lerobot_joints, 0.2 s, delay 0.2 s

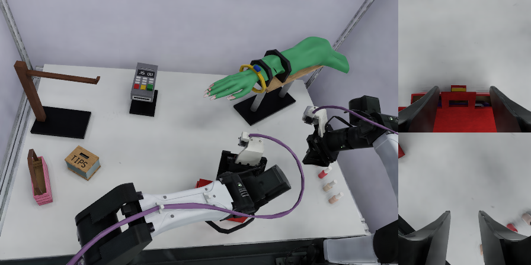R joints -11 79 77 -71 -29 -56, 275 -298 193, 35 44 -83, 77 -64 -1, 35. L joints -72 98 77 -25 -47 -43, 239 -72 173, 85 -21 -48, -21 -98 5, 64. Camera -118 200 859, 56 -21 -80, -11 -98 18
{"right_j1.pos": -10.7, "right_j2.pos": 79.0, "right_j3.pos": 77.1, "right_j4.pos": -71.0, "right_j5.pos": -29.3, "right_j6.pos": -55.9, "right_grip.pos": 40, "left_j1.pos": -72.3, "left_j2.pos": 98.4, "left_j3.pos": 77.2, "left_j4.pos": -25.1, "left_j5.pos": -47.3, "left_j6.pos": -42.6, "left_grip.pos": 73}

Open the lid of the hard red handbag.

{"right_j1.pos": -10.7, "right_j2.pos": 79.0, "right_j3.pos": 77.1, "right_j4.pos": -71.0, "right_j5.pos": -29.3, "right_j6.pos": -55.9, "right_grip.pos": 40, "left_j1.pos": -65.4, "left_j2.pos": 109.3, "left_j3.pos": 97.5, "left_j4.pos": -52.9, "left_j5.pos": -26.6, "left_j6.pos": -46.9, "left_grip.pos": 73}
